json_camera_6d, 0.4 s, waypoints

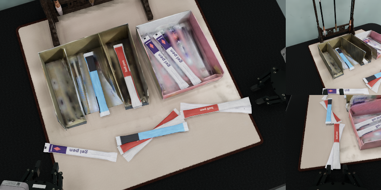R 281 -2 1007, -78 39 49, -22 -90 38, 28. L -197 149 850, 9 -68 73, 99 10 -3, 28. Camera 1000, 0 -33 -95
{"right": {"position": [0.281, -0.002, 1.007], "rotation": [-0.588, -0.187, -0.787, -0.219, -0.900, 0.378], "gripper": 0.028}, "left": {"position": [-0.197, 0.149, 0.850], "rotation": [0.051, -0.726, -0.686, 0.994, 0.101, -0.033], "gripper": 0.028}}

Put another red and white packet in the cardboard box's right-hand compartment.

{"right": {"position": [0.265, 0.013, 1.031], "rotation": [-0.591, -0.197, -0.782, -0.207, -0.900, 0.383], "gripper": 0.028}, "left": {"position": [-0.196, 0.150, 0.850], "rotation": [0.050, -0.727, -0.685, 0.994, 0.101, -0.035], "gripper": 0.028}}
